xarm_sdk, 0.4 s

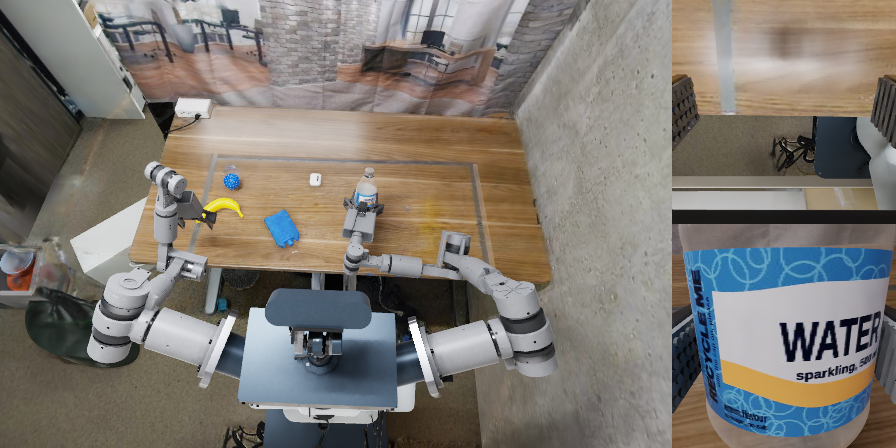R 549 -112 127, 94 -15 -30, -16 -99 -1, 66. L 389 428 157, 4 -1 -100, 0 -100 1, 81. Camera -150 -27 1259, 46 1 -89, 4 -100 1
right.set_servo_cartesian([548.7, -112.3, 127.0, -178.3, -72.8, -10.8])
right.set_gripper_position(697)
left.set_servo_cartesian([389.5, 428.4, 157.2, 179.7, -2.6, 0.3])
left.set_gripper_position(850)

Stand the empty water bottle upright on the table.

right.set_servo_cartesian([546.0, -111.8, 120.6, -165.9, -88.6, -21.3])
right.set_gripper_position(650)
